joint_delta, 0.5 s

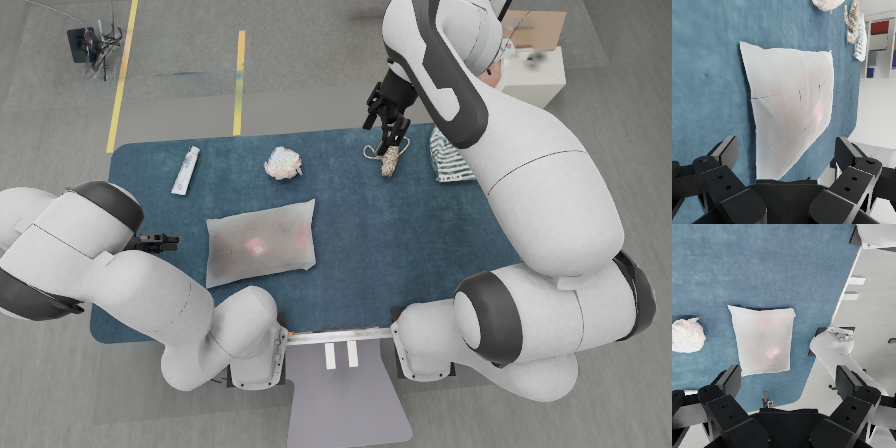R joints 6 -12 1 -111 25 81 44, 397 -89 432, -36 37 -86, -93 -19 30, 85. L joints 37 23 23 -128 -36 91 36, 270 476 104, 9 -85 -51, 1 -51 86, 85. Camera -3 10 1075, 31 -1 -95, -5 -100 0

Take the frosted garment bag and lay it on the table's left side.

R500500500500500500500501 L499473512500542471479499
